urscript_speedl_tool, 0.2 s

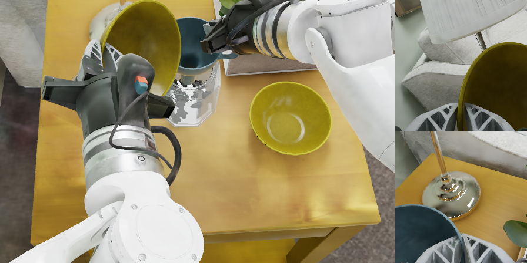R 59 651 509, -52 67 53, 79 14 60, 5. L -90 508 360, -23 25 94, 90 42 11, 5. Camera 835, 5 89 44, 100 -6 0

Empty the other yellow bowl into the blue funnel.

speedl(in_tool([0.113, -0.020, -0.098, 0.00, 0.01, 0.00]), a=5) # right
rq_move(255) # right
speedl(in_tool([-0.086, 0.062, -0.099, -0.11, -0.23, -0.33]), a=5) # left
rq_move(255) # left
